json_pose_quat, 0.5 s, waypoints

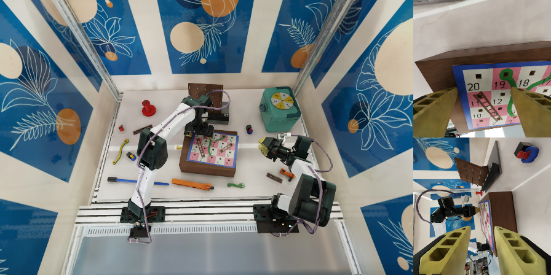R 285 -249 148, 57 78 -23, -14 -18 -97, 36. L 359 38 112, 0 -10 -100, -20 -97 10, 85. Camera -146 7 973, 50 0 -87, -2 -100 -1
{"right": {"position": [0.285, -0.249, 0.148], "rotation": [0.589, -0.746, 0.247, -0.190], "gripper": 0.036}, "left": {"position": [0.359, 0.038, 0.112], "rotation": [0.049, 0.994, -0.103, 0.003], "gripper": 0.085}}

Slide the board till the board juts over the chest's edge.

{"right": {"gripper": 0.037}, "left": {"position": [0.354, 0.009, 0.106], "rotation": [0.056, 0.984, -0.169, -0.013], "gripper": 0.086}}
